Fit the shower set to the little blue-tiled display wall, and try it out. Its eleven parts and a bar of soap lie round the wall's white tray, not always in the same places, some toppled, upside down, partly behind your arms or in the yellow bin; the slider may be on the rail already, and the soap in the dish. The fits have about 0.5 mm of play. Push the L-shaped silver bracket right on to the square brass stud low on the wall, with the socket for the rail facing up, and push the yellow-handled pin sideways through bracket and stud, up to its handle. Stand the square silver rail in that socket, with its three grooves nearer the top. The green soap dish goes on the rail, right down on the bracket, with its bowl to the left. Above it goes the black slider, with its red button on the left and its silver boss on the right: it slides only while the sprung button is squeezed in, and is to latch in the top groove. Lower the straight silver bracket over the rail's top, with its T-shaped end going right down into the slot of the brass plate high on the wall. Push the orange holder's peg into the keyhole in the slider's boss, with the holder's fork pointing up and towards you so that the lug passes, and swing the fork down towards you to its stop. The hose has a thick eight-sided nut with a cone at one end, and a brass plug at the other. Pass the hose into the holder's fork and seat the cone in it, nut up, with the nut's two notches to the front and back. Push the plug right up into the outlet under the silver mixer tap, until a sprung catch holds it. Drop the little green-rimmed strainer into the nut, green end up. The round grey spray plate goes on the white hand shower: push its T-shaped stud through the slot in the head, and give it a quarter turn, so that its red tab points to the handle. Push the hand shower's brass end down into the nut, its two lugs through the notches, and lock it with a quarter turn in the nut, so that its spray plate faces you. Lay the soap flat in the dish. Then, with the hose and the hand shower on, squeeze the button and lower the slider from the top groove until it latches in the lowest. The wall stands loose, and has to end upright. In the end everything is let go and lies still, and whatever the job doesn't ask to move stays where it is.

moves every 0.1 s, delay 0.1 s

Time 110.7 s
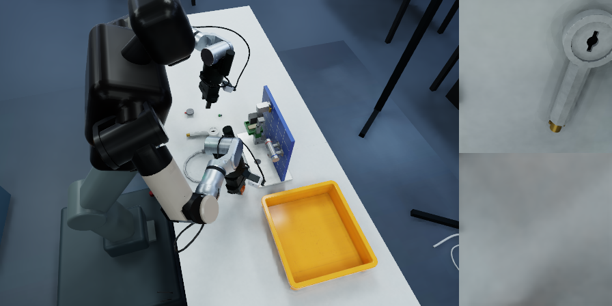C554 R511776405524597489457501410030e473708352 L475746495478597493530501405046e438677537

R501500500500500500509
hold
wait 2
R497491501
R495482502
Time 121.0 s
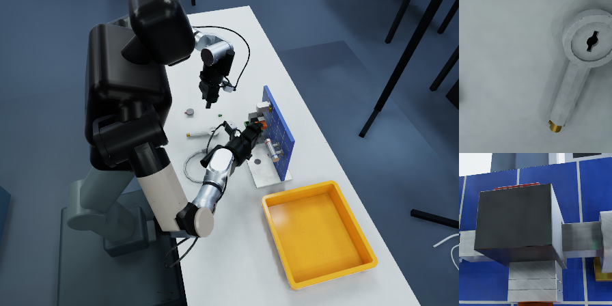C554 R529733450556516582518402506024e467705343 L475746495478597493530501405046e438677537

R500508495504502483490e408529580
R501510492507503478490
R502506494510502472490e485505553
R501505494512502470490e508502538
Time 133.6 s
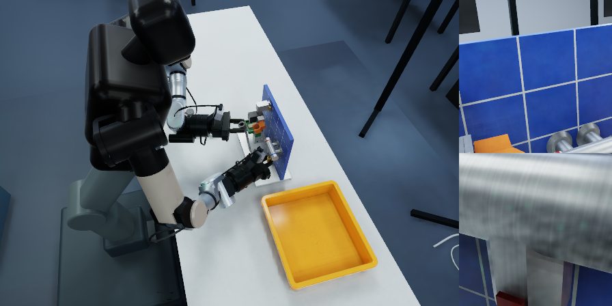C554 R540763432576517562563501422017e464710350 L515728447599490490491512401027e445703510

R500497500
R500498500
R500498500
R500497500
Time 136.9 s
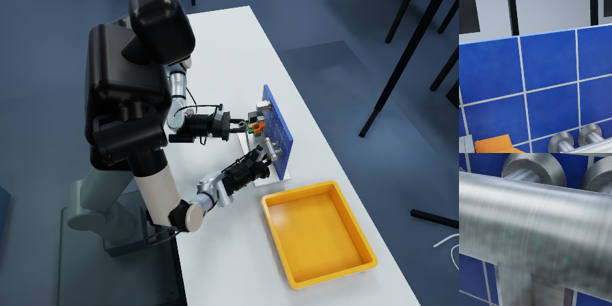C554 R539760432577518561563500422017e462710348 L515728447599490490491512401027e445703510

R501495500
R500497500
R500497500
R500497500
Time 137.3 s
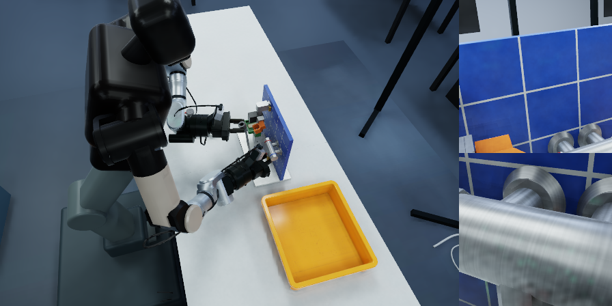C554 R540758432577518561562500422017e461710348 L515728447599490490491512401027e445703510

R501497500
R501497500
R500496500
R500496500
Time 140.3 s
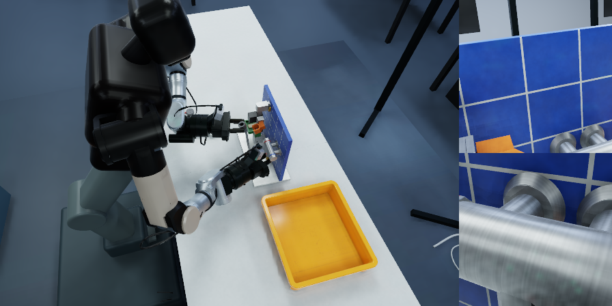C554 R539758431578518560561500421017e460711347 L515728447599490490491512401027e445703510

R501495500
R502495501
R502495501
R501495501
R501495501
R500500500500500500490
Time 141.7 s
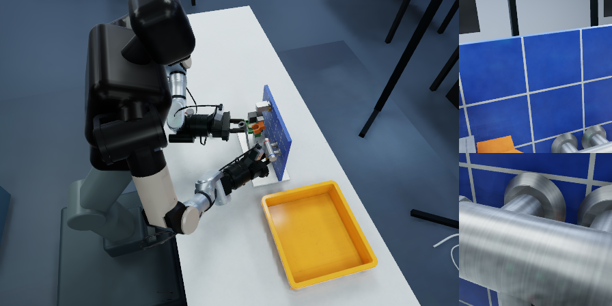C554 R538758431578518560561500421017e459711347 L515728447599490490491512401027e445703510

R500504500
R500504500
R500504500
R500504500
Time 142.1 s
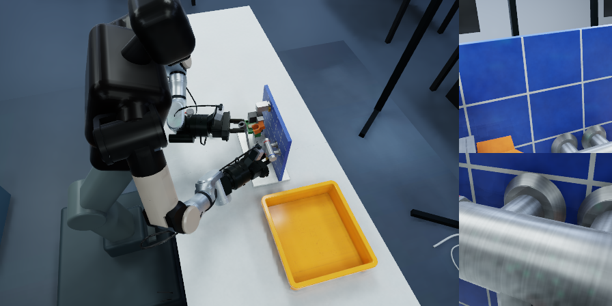C554 R539758431578517560561500421017e460711348 L515728447599490490491512401027e445703510

R499503500
R499503499
R499504499
R499504499
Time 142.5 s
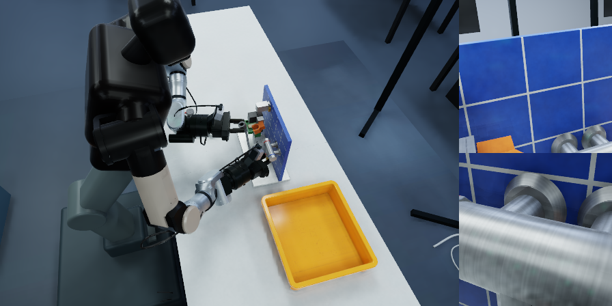C554 R539758431578517560561499421017e460711348 L515728447599490490491512401027e445703510

R499503499
R499502500
R499502500
R500502499500500500515
R500502499500500501515
R499502500499500500511
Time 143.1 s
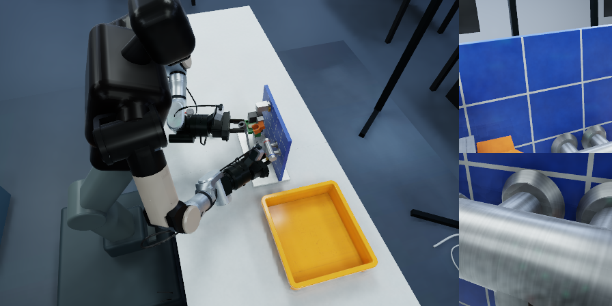C554 R539758431578518560561500421024e460711348 L515728447599490490491512401027e445703510

hold
hold
hold
hold
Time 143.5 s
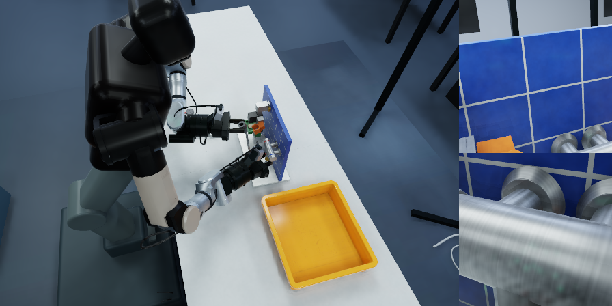C554 R539758431578518560561499421030e459711347 L515728447599490490491512401027e445703510

R492498494 L503499501498496501490
R484496488 L505497502497492501490
R475493477502499500500 L506496502497490501490
R469489471504498499500 L506497502496489501490
R465485467509494497500 L506496502496489501490
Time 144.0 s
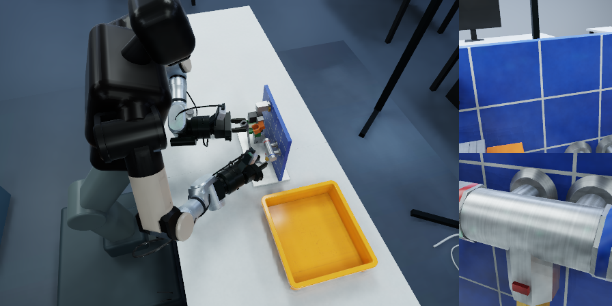C554 R531756425577516561562501422030e456708340 L517727447600491502502508400027e445706505

R465479466514491495500 L506496502496489501490
R471481470512492494500 L509496503497491500490e493509484
R475485476510493496500 L511496503498493500490e493508487
R482490483507495497500 L513499504498496501490
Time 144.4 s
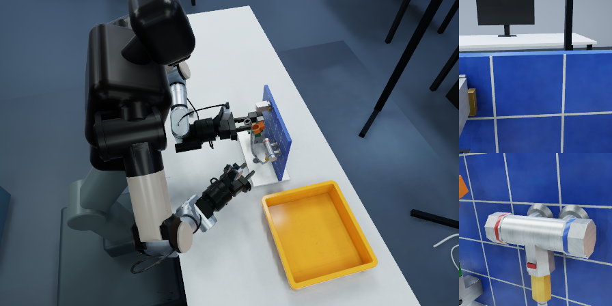C554 R517747412571498571570511430030e457700328 L520725448598492516516503401027e444709498

R489494487504497498500 L514499503
R495497494502498499500 L511504503
R499500497 L508510502
L506512501
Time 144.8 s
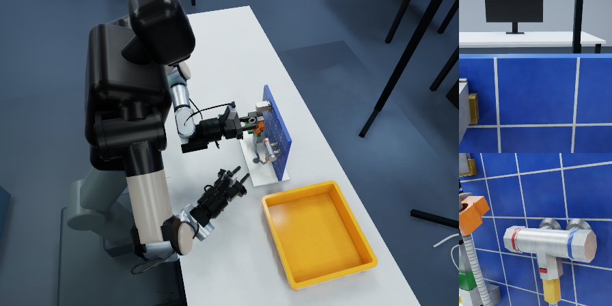C554 R513745408568492573573513433030e457698325 L525726450598493518519502402027e445709497

L504511501
L503508501
L502506500
L501503499e496503497
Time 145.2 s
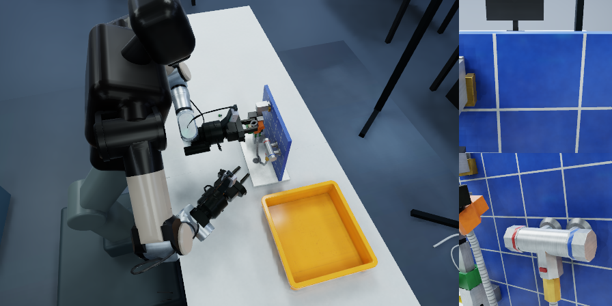C554 R513745408568492573573513434030e457698325 L527730450598493519519502402027e445710495

hold
hold
hold
hold
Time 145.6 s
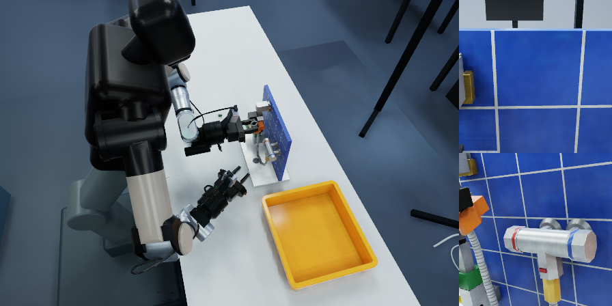C554 R513745408568492573574513434030e457698325 L527730450598492519519502402027e444710495

L500502500501500499490
L500503500502501498490
L499502500
L499502500501501499490
L500503500502501498490
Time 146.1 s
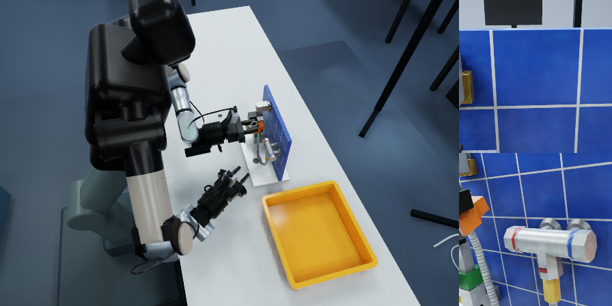C554 R513745408568492573574513434030e457698325 L527731450598490518518503402027e444710495

L500503500
L500502500
hold
hold
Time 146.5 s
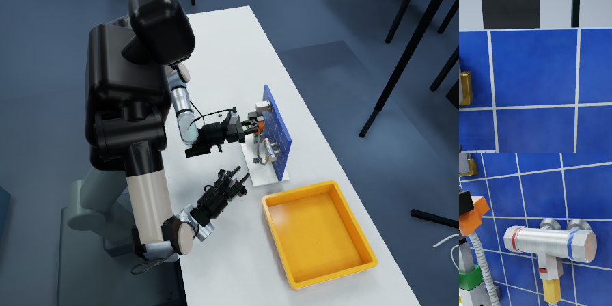C554 R513745408568492573574513434030e457698325 L527731450598488517517504402027e444710494

hold
hold
hold
L500500500
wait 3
L500500500500500500514
L500500500500500500512
L500500500500500500510
hold
hold
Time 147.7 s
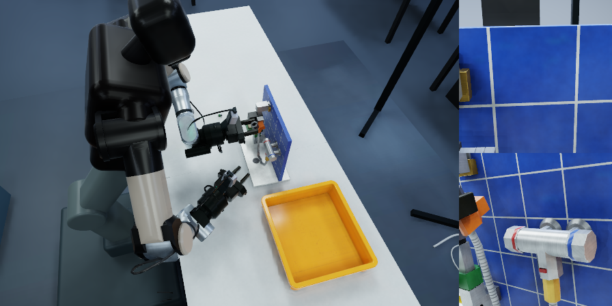C554 R513745408568492573574513434030e457698325 L527731450598489517517504402037e444710495

hold
L490500498
L480502497
L469508501498499504495
L463511506497499508495
L469518522494497518500
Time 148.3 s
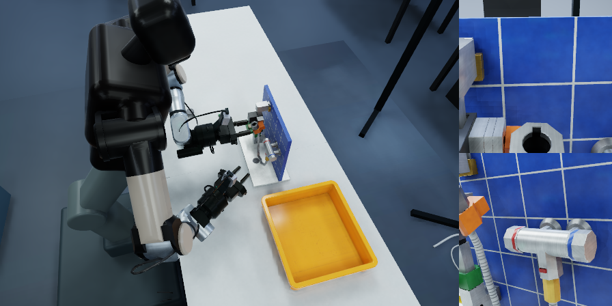C554 R513745408568492573574513434030e457698325 L517733450598492517518503402035e439711497

L479524536491496526500e472493536
L484522542490495528500e475488538
L482522543490495528500
L483521541490495527500
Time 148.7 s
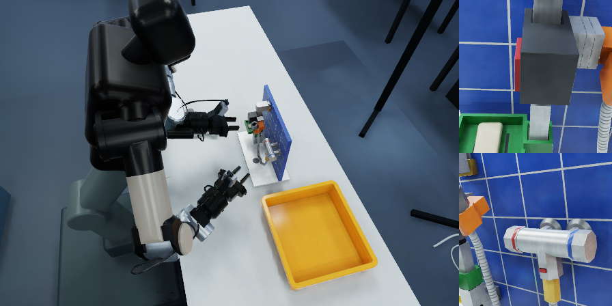C554 R513745408568492573574513434030e457698325 L508743464592532521523499403033e430708510

L483521541490495527500
L484519540490495527500
L485519542491495527500
L486518542491495526500
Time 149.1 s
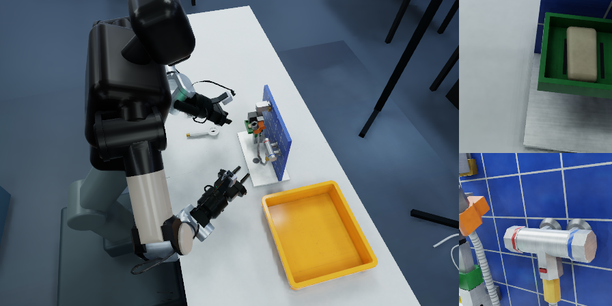C554 R513745408568492573574513434030e457698325 L499754481568571519531496405033e428697525

L486517542491495526500
L487517541491495526500
L488517542491495525500
L490514536493496521500
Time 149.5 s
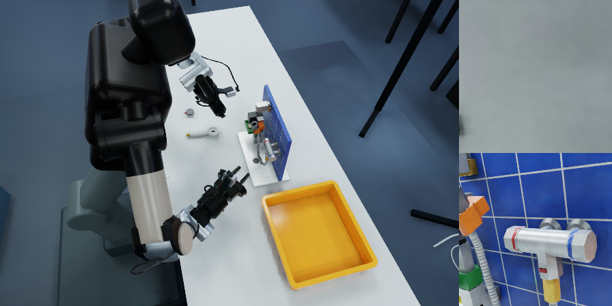C554 R513745408568492573574513434030e457698325 L491763497531594510538497407033e430683536

L492511531494496518500
L496508520495497512500e505498500
L499505515498498508500e503502498
L498503505499499504500
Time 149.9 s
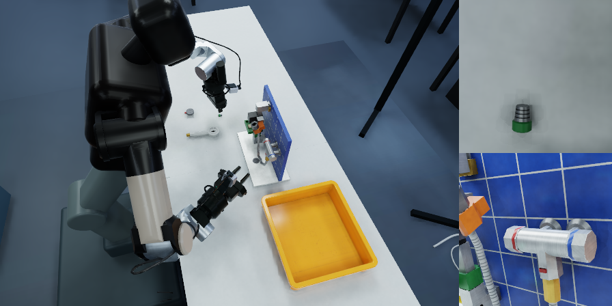C554 R513745408568492573574513434030e457698325 L488768508508600504542500409033e433678538

hold
hold
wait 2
L502508500499500500500
L502517500499501501500
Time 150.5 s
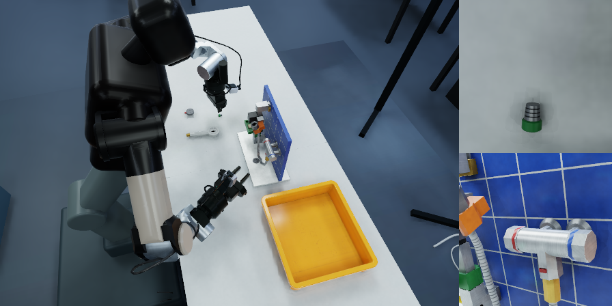C554 R513745408568492573574513434030e457698325 L488769509506600503542500409033e434679537

L500525500
L501529500
L500524500
L499518499
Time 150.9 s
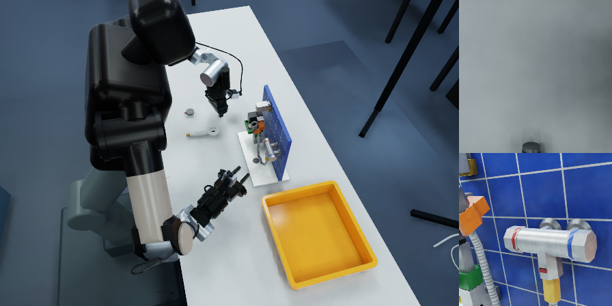C554 R513745408568492573574513434030e457698325 L489778509505600502542500409033e435684534

L499509499
L498503499
L499501500500501501467
L499501500500501501467
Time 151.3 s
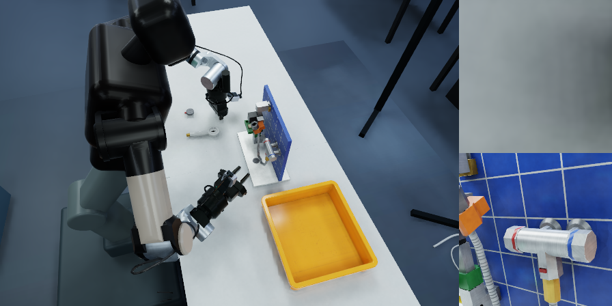C554 R513745408568492573574513434030e457698325 L489782509505600502542500409026e436686533

L499501500500500501482
L499500500500500500489
L499500500500500500489
L499501500500500500489
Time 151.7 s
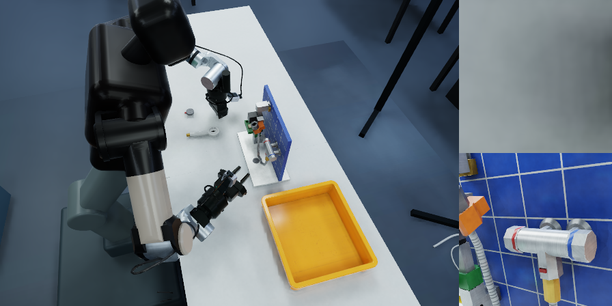C554 R513745408568492573574513434030e457698325 L489782509505600502541500409012e436686533

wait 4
L500490500
L500481500
L501468497497498500490
L502458492494496499490
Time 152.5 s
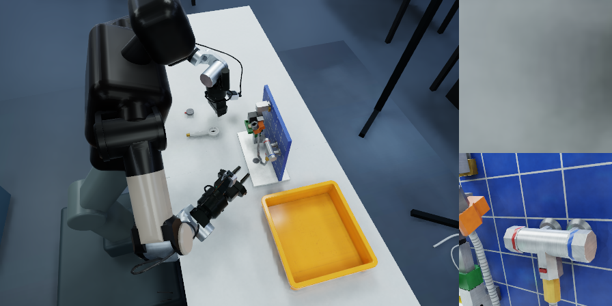C554 R513745408568492573574513434030e457698325 L488777508504600501542499409012e435683535

L503456485489491498490
L501458478484487498490
L500460476483486498490
L500460475482485498490
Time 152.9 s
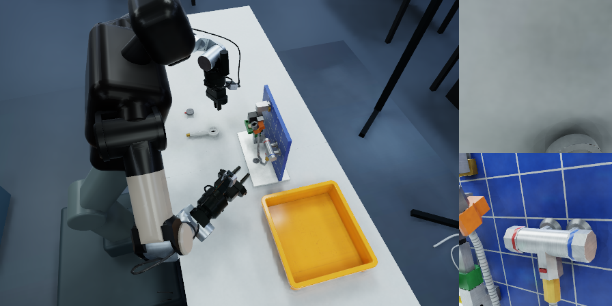C554 R513745408568492573574513434030e457698325 L488759500506598483555482418012e431675540

L501461474482485498490
L502461475482485498490
L504463475481485498490
L505466475481484499490
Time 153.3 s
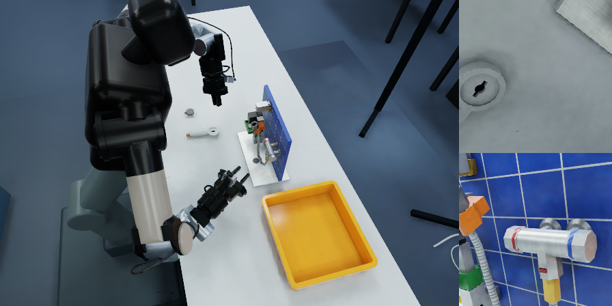C554 R513745408568492573574513434030e457698325 L489742489515590458571461441012e424668543

L507469474480484499490e481501500
L509471473479483498490e481507498
L512475472478482498490
L514477473478483498490
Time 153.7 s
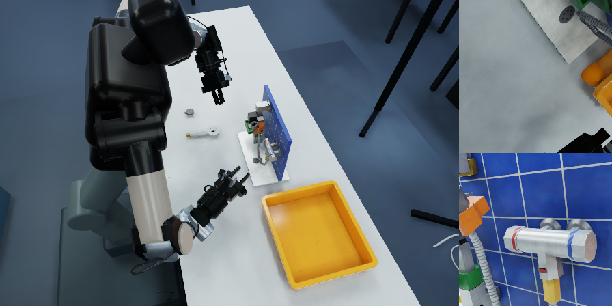C554 R513745408568492573574513434030e457698325 L492729477530573439581446476012e416668543

L517480473477482498490
L519483473477482498490
L521487473477482498490
L523491474477482498490
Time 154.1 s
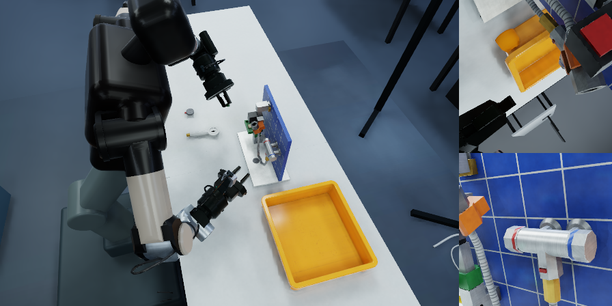C554 R513745408568492573574513434030e457698325 L500721466550549429580443517012e411678539

L526496475477482498490
L528499476477482498490
L529501476478483498490
L529503478479484499490
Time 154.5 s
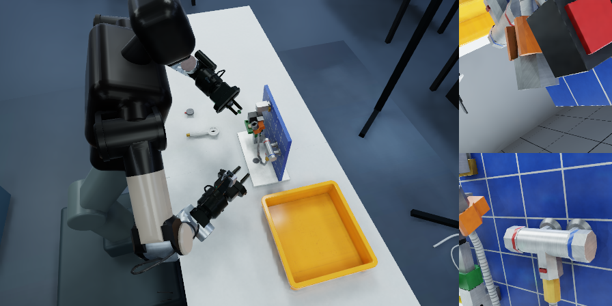C554 R513745408568492573574513434030e457698325 L512720456570524433569453556012e409695527

L525503481481486499490
L522502484484488498490e496534445
L516501491489491499490
L510500494492494500490
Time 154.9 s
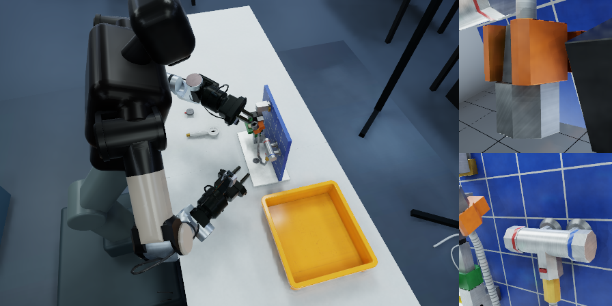C554 R513745408568492573574513434030e457698325 L521721448582507444555469577012e408709508

L506499499496497500490
L502499500
hold
hold
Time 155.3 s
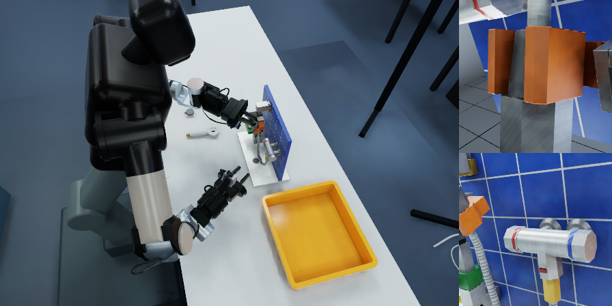C554 R513745408568492573574513434030e457698325 L523722447584505447553473581012e408712501

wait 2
L500502502499500497490
L500505503498501495490
L501509504497501497490
L502509504498500497490
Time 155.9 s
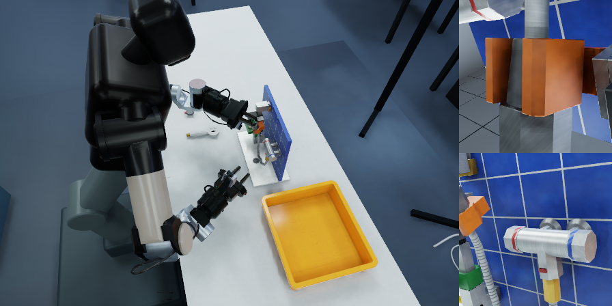C554 R513745408568492573574513434030e457698325 L523723448584500445553472580012e407714494

L502507502
L502506501e503500501
L501504501e503499506
hold
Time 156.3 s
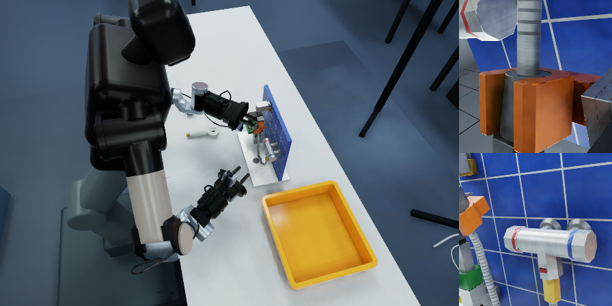C554 R513745408568492573574513434030e457698325 L524726449584497445552472581012e407715490

hold
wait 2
L500500500500500500514
L500500500500500500511
L500500500500500500508
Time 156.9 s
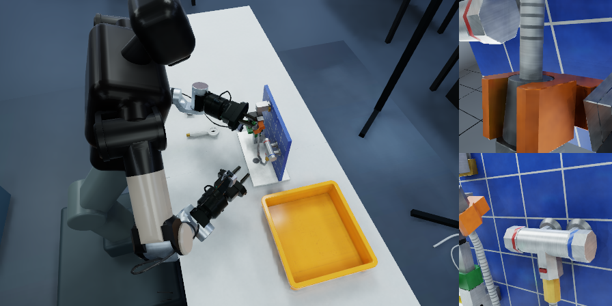C554 R513745408568492573574513434030e457698325 L524726448584497445552472581018e407715491

hold
hold
hold
L492500505
L484500510
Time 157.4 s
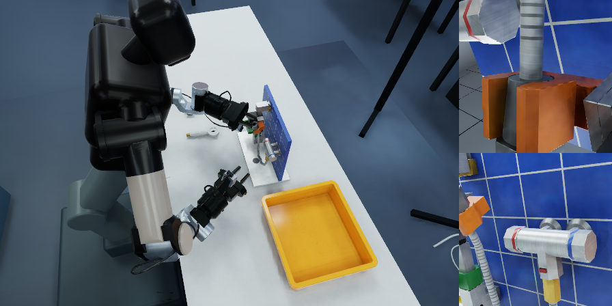C554 R513745408568492573574513434030e457698325 L523726449584497445552472581022e406715491

L472502519502502501533
L465503525505503502533
L464506530514508505519
L464506530522514508500
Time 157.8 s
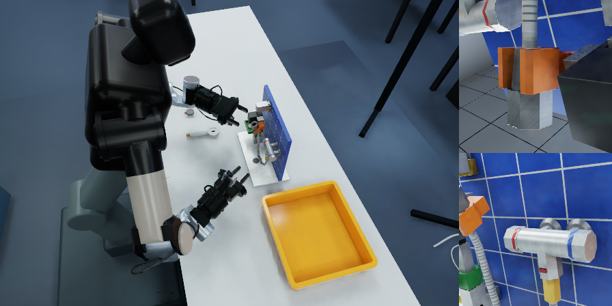C554 R513745408568492573574513434030e457698325 L512727457581503441556468576052e398710499

L465506531526516508500
L465507531526516509500
L465509531526516509500
L465511530526516508500
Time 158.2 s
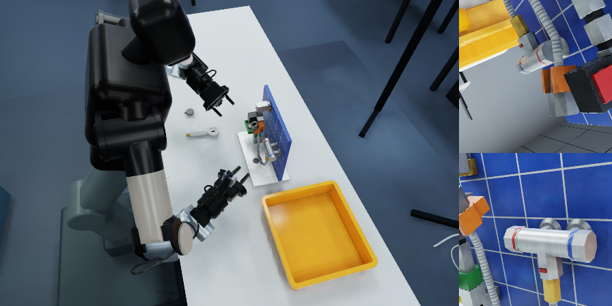C554 R513745408568492573574513434030e457698325 L497730470564535432575454547054e396691526

L466515530525516509500
L466517530525516509500
L466519530524515508500
L466521530524515509500
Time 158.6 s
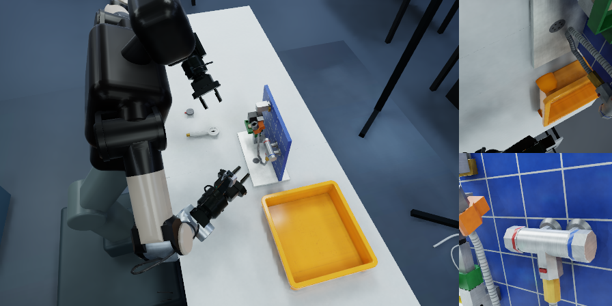C554 R513745408568492573574513434030e457698325 L483736483542567439588453509054e399670540

L467524529523515509500
L468525528523515508500e510483506
L468527528522514509500e508492503
L469529527522514508500
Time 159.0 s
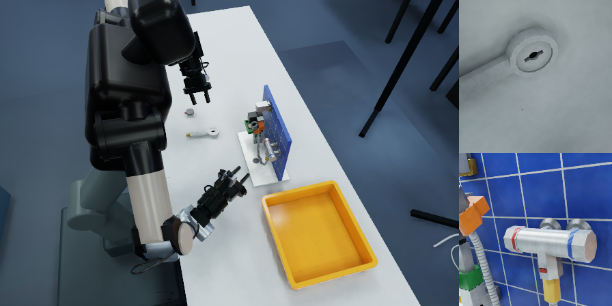C554 R513745408568492573574513434030e457698325 L470747496521589459591467475054e403660544

L471530526521514508500
L472529524520513508500
L477525520517510506500
L480521516514509505500
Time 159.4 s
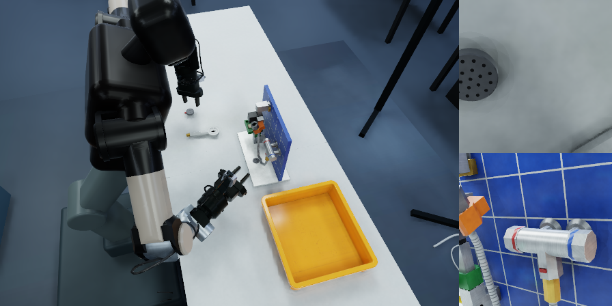C554 R513745408568492573574513434030e457698325 L457760508505599487586489450054e406663544

L487514511510507503500
L491510507506504502500
L495505503503501502500
L498502500
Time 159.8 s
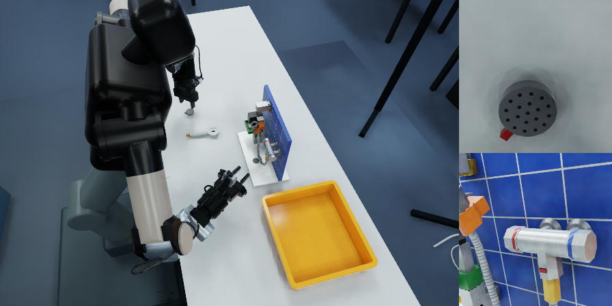C554 R513745408568492573574513434030e457698325 L452765512501600500581500442054e405667542

hold
hold
hold
L502508503
L504517506
